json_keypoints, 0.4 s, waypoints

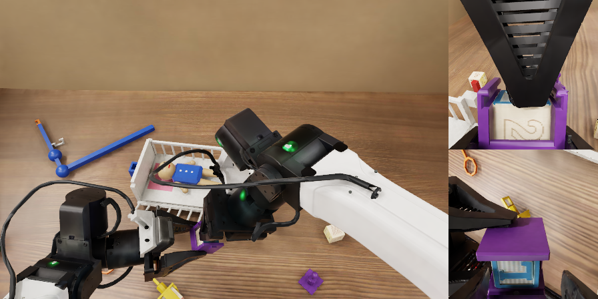R 221 37 189, -8 50 -86, 22 -84 -50, 47. L 218 73 165, 24 -95 -22, -97 -22 -8, 42. Camera 7 -5 703, 60 6 -80, 5 -100 -4
{"right": {"points": [231.2, -22.3, 292.6, 213.9, 65.1, 205.6, 228.3, 9.2, 172.2]}, "left": {"points": [190.0, 186.7, 191.6, 188.2, 66.3, 162.3, 248.7, 80.2, 167.5]}}

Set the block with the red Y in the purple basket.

{"right": {"points": [230.6, -25.3, 301.1, 215.2, 63.8, 215.4, 231.4, 8.1, 181.0]}, "left": {"points": [189.2, 187.4, 189.6, 193.5, 68.3, 160.5, 242.4, 79.8, 164.5]}}
